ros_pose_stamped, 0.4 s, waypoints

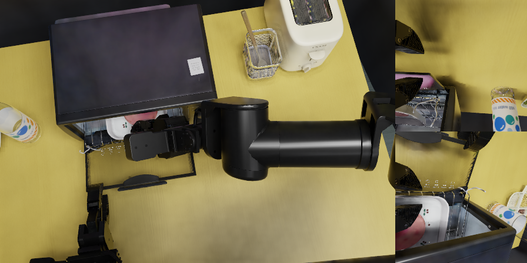R 388 151 109, 29 58 -76, 94 -4 33, 21. L 283 268 57, 82 -2 -58, 58 -2 82, 37. Camera 162 57 977, 24 -5 -97, -19 -98 0
right_pose: {position: {x: 0.3881, y: 0.1512, z: 0.1093}, orientation: {x: -0.642, y: -0.684, z: -0.332, w: 0.098}}
right_gripper: {position: 0.0209}
left_pose: {position: {x: 0.2829, y: 0.2677, z: 0.0575}, orientation: {x: 0.638, y: 0.618, z: 0.322, w: 0.328}}
left_gripper: {position: 0.0368}

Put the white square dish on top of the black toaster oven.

right_pose: {position: {x: 0.3900, y: 0.1507, z: 0.1009}, orientation: {x: -0.643, y: -0.684, z: -0.330, w: 0.097}}
right_gripper: {position: 0.0000}
left_pose: {position: {x: 0.2828, y: 0.2677, z: 0.0575}, orientation: {x: 0.638, y: 0.618, z: 0.323, w: 0.328}}
left_gripper: {position: 0.0355}
